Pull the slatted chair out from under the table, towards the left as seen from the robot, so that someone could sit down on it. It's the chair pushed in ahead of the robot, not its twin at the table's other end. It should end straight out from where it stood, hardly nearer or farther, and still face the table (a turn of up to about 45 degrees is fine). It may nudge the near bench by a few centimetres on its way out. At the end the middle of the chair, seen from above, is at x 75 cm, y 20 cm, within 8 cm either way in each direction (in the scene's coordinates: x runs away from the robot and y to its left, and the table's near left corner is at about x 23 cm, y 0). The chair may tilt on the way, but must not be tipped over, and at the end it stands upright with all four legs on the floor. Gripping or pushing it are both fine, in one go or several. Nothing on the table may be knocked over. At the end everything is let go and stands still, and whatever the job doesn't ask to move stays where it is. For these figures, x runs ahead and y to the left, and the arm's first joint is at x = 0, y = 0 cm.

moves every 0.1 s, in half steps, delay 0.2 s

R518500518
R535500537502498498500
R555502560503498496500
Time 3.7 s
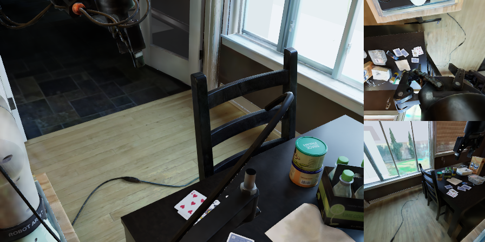C534 R474584428518598506453503588088e369527349

R567502575503498494500
R570500580503498496500
R574502582503498496500
R578502583504498497500
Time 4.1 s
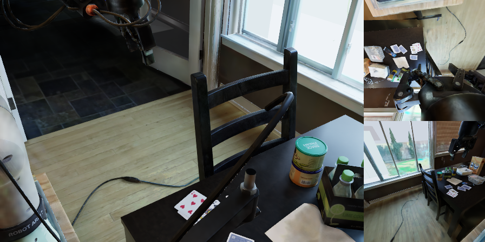C534 R480585434520598508452502588088e373523352

R576502579
R579504577503500496500
R581506577503500494500
R579506575503500494500
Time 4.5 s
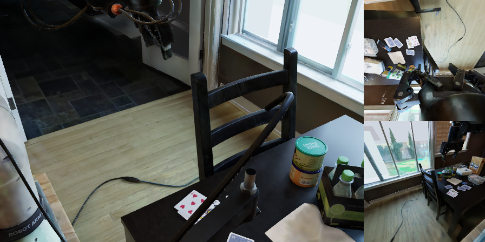C534 R489587445521597511450501587088e383517360

R581508575503502494500
R583510575501502494500
R581510573501500492500
R583514573503500492500
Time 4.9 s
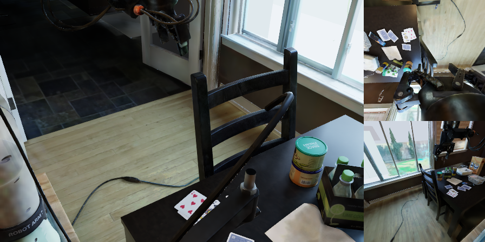C534 R498589455523596514449500586088e393512367

R583516575503500492500
R581516573503500494500
R581518575503500494500
R579518573503500494500
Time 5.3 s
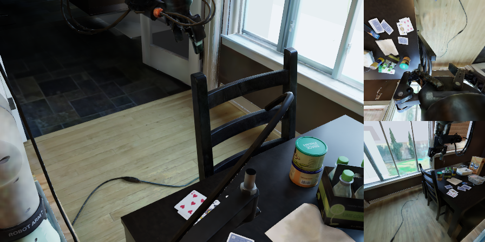C534 R507592466526595516448500585088e404510375

R574516566503500494500
R561512554503500494500
R555508545503502494500
R547504539503502494500
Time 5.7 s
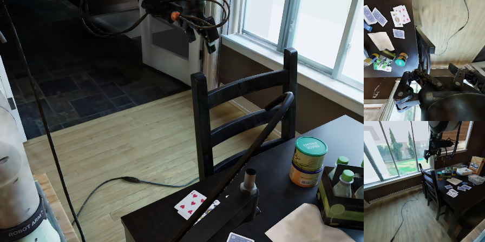C534 R516596475527595517447500585088e414510381

R540500533503502494500
R537500529
R533498525
R529498522
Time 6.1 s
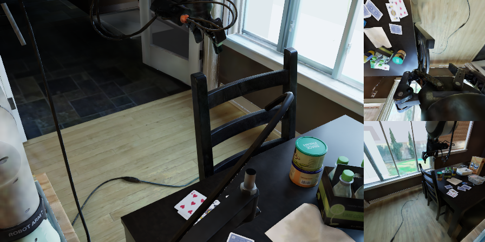C534 R521598480528594518447499585088e420510385

R530498520
R530498520501500494500
R528498520
R524498515
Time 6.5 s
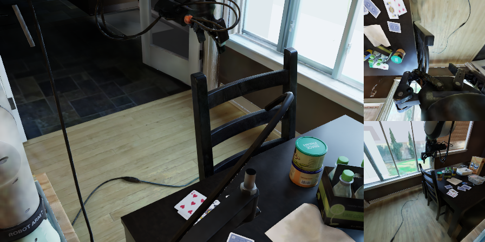C534 R523599482528594518447500585088e423511387

R521496511
R517494508
R515492506
R515490506
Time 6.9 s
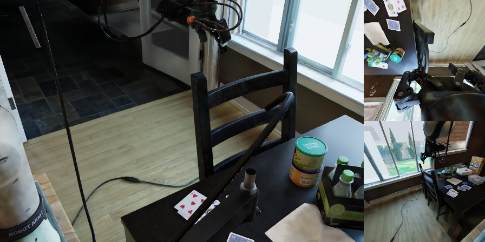C534 R524599484529594519446500584088e425511388

R516492504
R516492504
R516492504
R516492504
R516492504
R514492504
R514492504
R512494504
R509496505
R509496505
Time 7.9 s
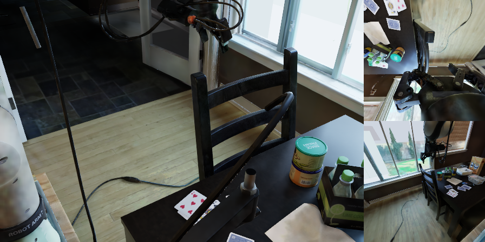C534 R525599484529594519446500584088e425511388

R508498503
R508498503
R506498503
R506496503
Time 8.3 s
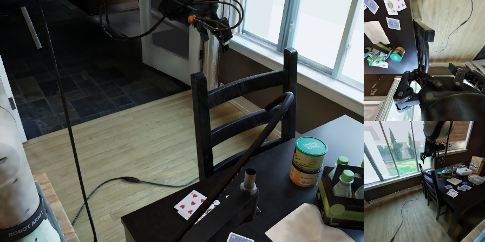C534 R526599484530594519446500584088e426512388

R506496503
R506496501
R506498501
R506498501
R506498501
R504498503
R525514511
R544532522
R561552530
R568568535
R566568537
R564570537
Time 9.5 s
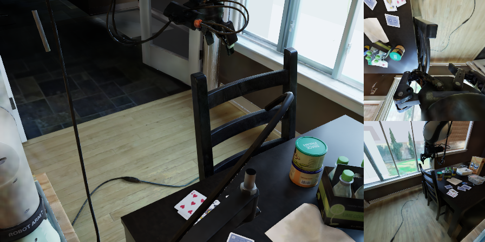C534 R530603486531593518446501584088e431513391

R562570534
R557564530
R555568527
R551574527
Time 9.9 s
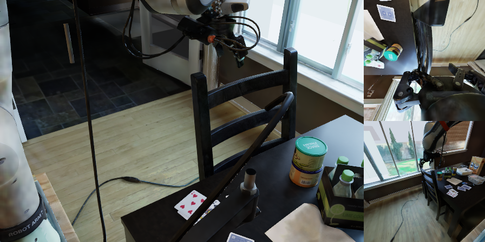C534 R539614490530594519446500584088e441518396

R547572524
R540570521
R532560520
R526550518
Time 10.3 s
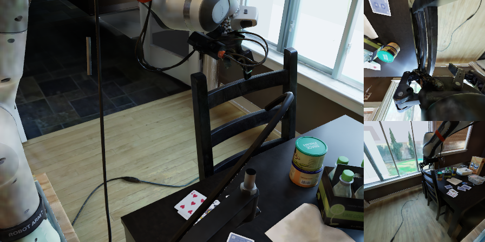C534 R545625493530594519447500585088e450523400

R518534515
R515526512
R513522510
R511520508
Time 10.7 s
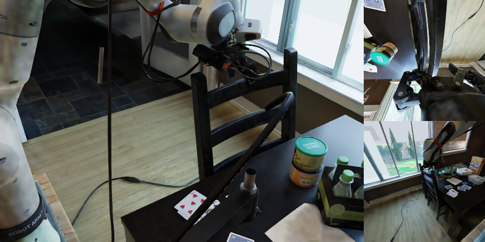C534 R548634495529594519447499585088e455527403

R509518507
R509514507
R507514507
R507516505
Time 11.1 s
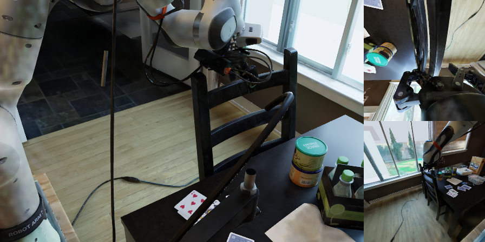C534 R549637495529594519447499585088e457529404

R507516505
R508510503500500498460
R506504503500500498460
R506500503500500498460
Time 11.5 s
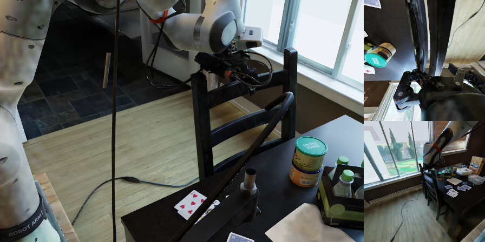C534 R550639496529594519447499585086e458530405

R504498503498500498460
R504498503498500498460
R504500503498500498460
R502500500498500498460
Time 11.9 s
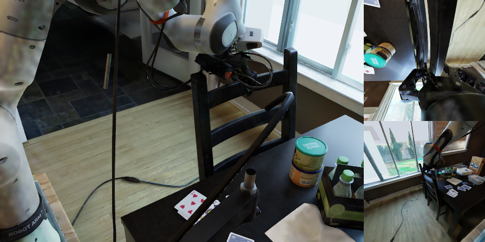C534 R550640496529594520447499585049e458531405

R502500500498500498466
R499500504498500498471
R499500504498500498471
R499500504498500498471
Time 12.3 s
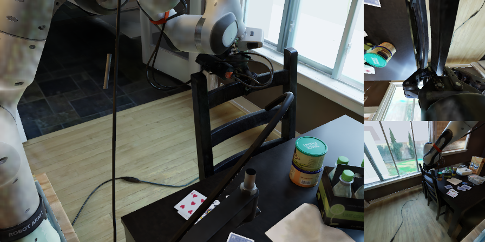C534 R551639496530593519447499585029e458531405

R499500504
R499500504
R499500504
R499500504
R499500504
R499500504
R499500504
R499500504
R499500504
R499500504
R499500504
R499500504
R490484515
R480466526
R471448539
R461436553500500500490
R450436570
R442438585506502501490
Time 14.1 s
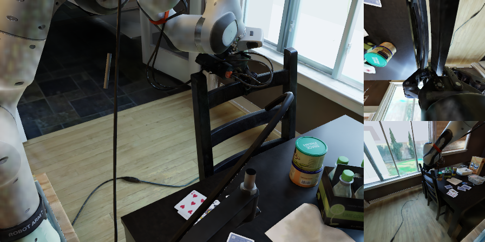C534 R551639496530594518446501584029e458531406

R439438597508502499490
R440438603510504499490
R442440605512504500490
R446440604512504500490
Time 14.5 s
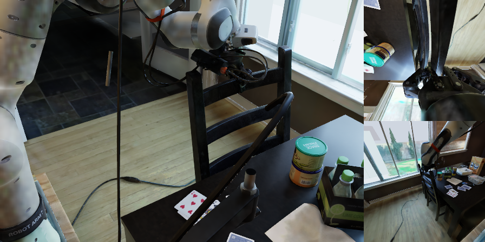C534 R546639500529594517445502584028e457531408

R450440602514504500490
R450436600514504498490
R450436602514504498490
R448428604516504498490e473494521
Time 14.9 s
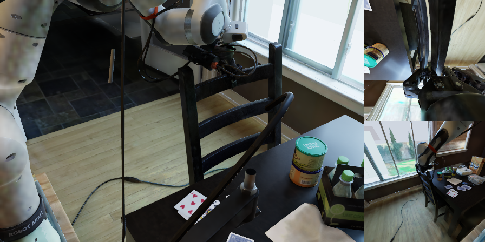C534 R541639507529594517445501584028e456531410

R438428617516504500490
R445432612516502500490
R447434610516504500490
R452436607518504498490
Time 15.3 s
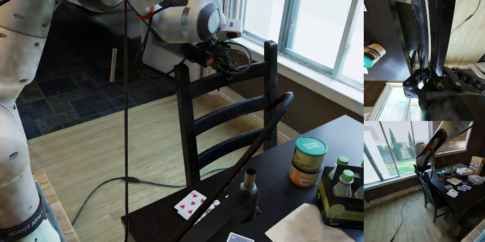C534 R537639512529594518446501584028e455532412

R454436603516504498490
R447430614518504500490e476502527
R449434612518504500490
R442434619520504501490e478506531
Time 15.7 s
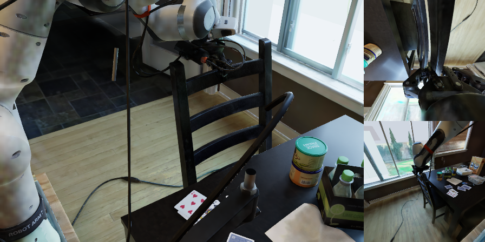C534 R534638516529594519445500584028e454533414

R444438618520502501490
R439438623520502501490
R433430624520502501490e474506531
R435434625520502501490
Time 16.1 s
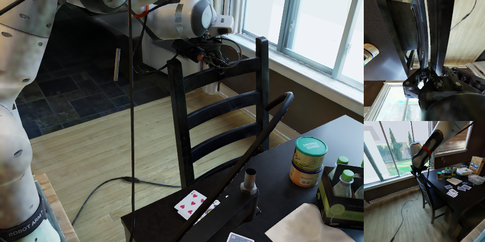C534 R532638520529594519446500584028e454534416

R441436613520502501490
R445438608518502502490
R450438604518502502490e480508528
R442434615520504503490e478510531
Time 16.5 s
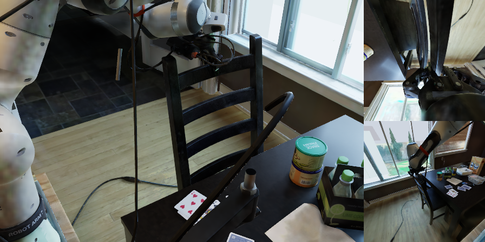C534 R528638527529593520446499584029e453535418

R444438616520504503490
R438438621520502503490
R435438623520502503490e477516535
R437442623520502503490
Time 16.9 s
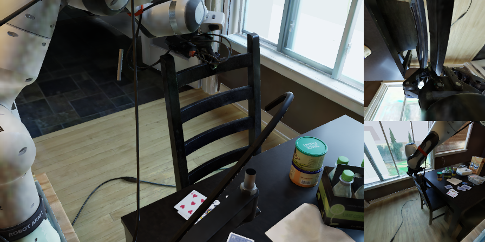C534 R527638530529593521446498584029e453536420

R440444619520502503490e479516536
R442448617520502503490
R432440622522502503490e475514535
R434438620522502503490e473512535
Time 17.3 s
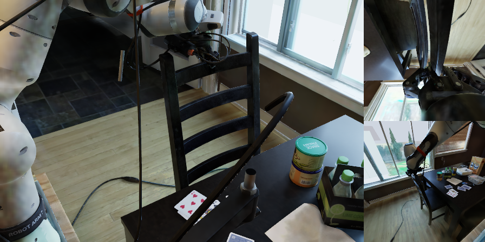C534 R526638532530593521446498584029e453537421

R427440624522500503490
R430440620522500505490
R435442614520502505490
R435434612520502505490e475514533
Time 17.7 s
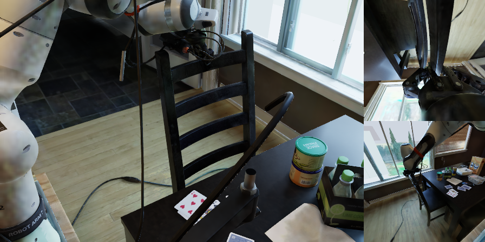C534 R521638539529593523446496584029e452539424

R437438611520502505490
R432438616520502505490
R432440616520500503490
R426430621522502505490e471520537
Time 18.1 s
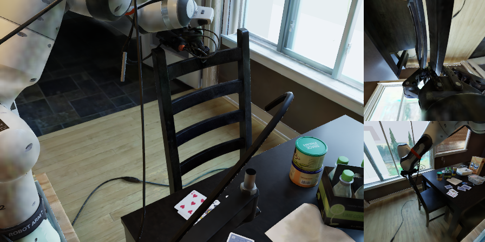C534 R519637544529593524446495584029e451541426

R428434622522502505490
R433438610520500503490
R436436605520500503490
R441434599520500503490
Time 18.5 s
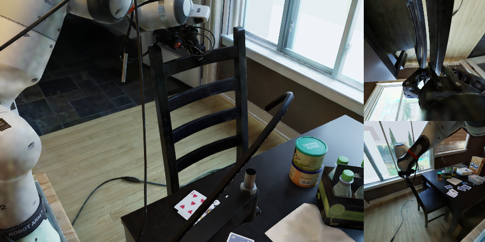C534 R515637549529592525446494584030e451543428

R435434610520502505490e475522535
R437434609520502505490
R430434616522500503490
R430436616522500503490
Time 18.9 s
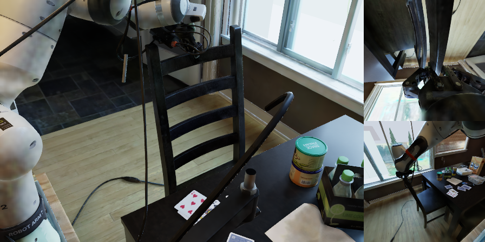C534 R512637553529592526446493584030e450545431

R431436614520500503490
R433438612520500505490
R433438614520500505490e472540541
R435442614520500505490
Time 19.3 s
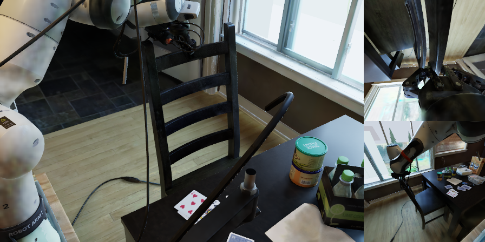C534 R508636560529592528446492584030e448548434

R424434621522500505490e468540542
R424432619522500505490e468538542
R427436611522500505490
R425438607522500505490
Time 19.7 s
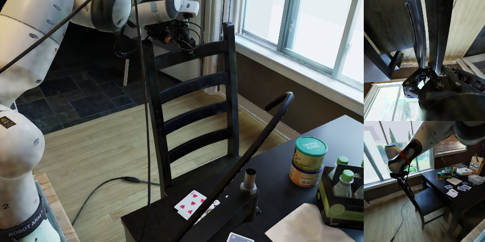C534 R507636563529592527446492584030e448550435

R432440600520500505490
R435434592520500505490e472528531
R432436600520500505490
R430438600520500505490
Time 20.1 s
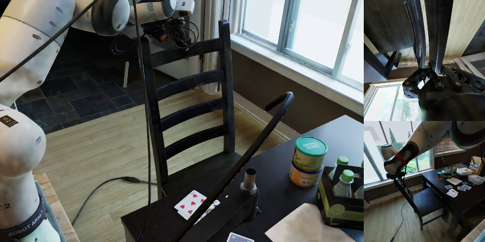C534 R504636568529591529446490584030e447553438

R433436592520500505490
R441440583520500505490
R445440578518500504490
R450440574518500504490
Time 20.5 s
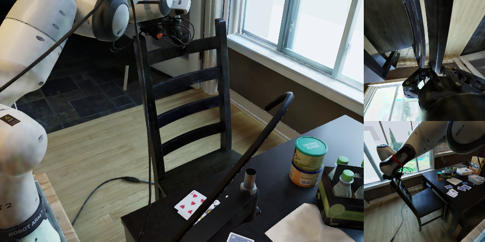C534 R500635574529591530447489584030e445557441

R453448566518500504490
R454452559518498504490
R455452555518498504490
R455450553518498504490
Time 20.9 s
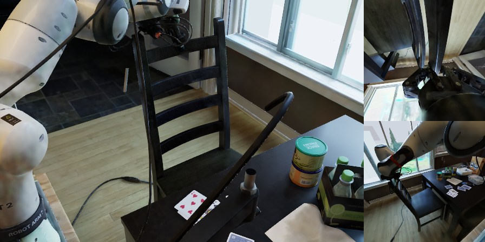C534 R499635576529591531447488584030e445560443

R456454555518498504490
R456456555518498504490
R500500500500500500490
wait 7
R500500500500500500527
R500500500500500500527
R500500500500500500527
R496498501500500500520
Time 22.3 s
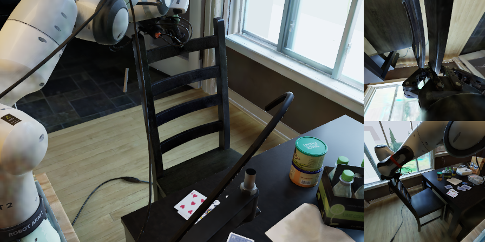C534 R499635576529591531447488584033e445560443

R491498505500498500510
R487498504
R489498505
R492498503
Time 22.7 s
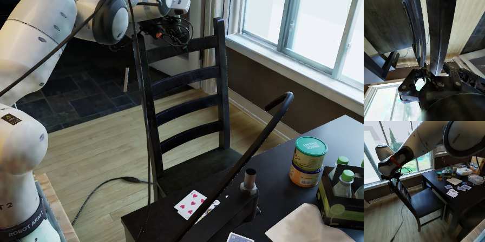C534 R500636576529591531448488585057e445560443

R494498503
R494498503
R494498503
R492498503
R490476501500498500531
R488456498500498500531
R481420487498498500528
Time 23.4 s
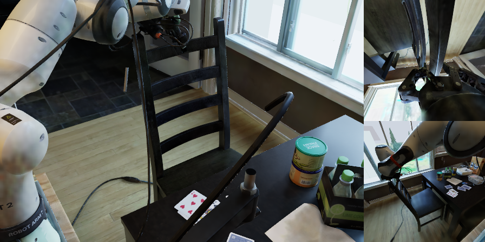C534 R500635576529591531448487585058e444559443

R477390477498498500518
R467374459494498499509
R459372442492498501500
R450382423490496503500
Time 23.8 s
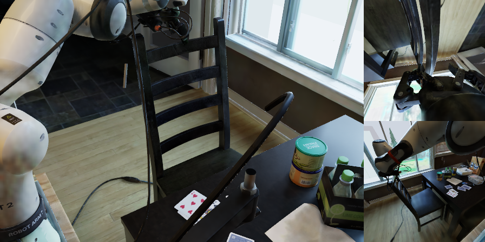C534 R499625577530589534448485584087e443556441

R443392410490496503500
R441412397490496503500
R440426391490498503500
R452458407489498505500
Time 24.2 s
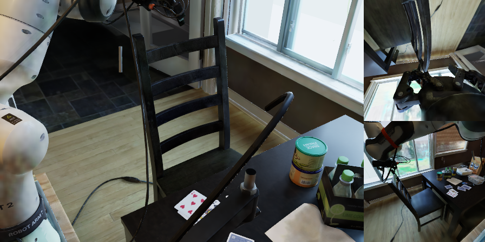C534 R495606573530589535448485584088e440544435

R463482427489498505500
R473502444490498503500
R479510459490498503500
R482510467492498503500
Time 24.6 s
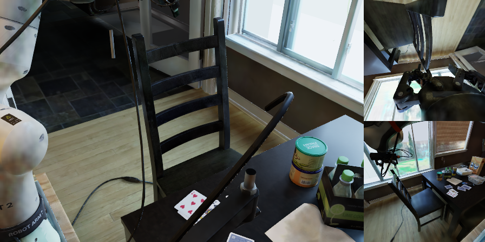C534 R491598565530589534448485584088e437534428

R484504472494498503500
R485500474494498501500
R485498476494498501500
R483498476
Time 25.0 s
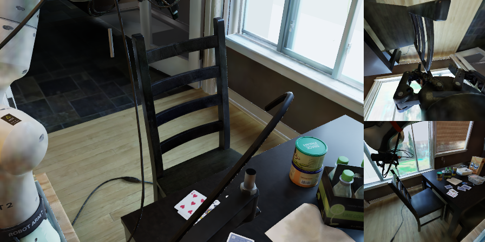C534 R491599563530590533448486584088e437533427

R483498476
R483498476
R485496476
R485496476
R487496478
R489498478
R491498479
